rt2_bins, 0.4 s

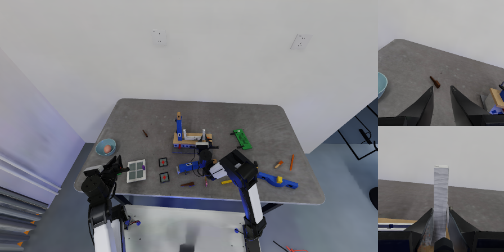R 452 -74 121, 100 0 -1, 0 -100 8, 14. L 221 334 238, 98 6 -18, 11 -95 28, 19. Camera -105 -5 890, 64 3 -77, 5 -100 1

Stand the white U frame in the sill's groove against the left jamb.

0 128 128 128 128 128 128 255 128 128 128 128 128 128 200
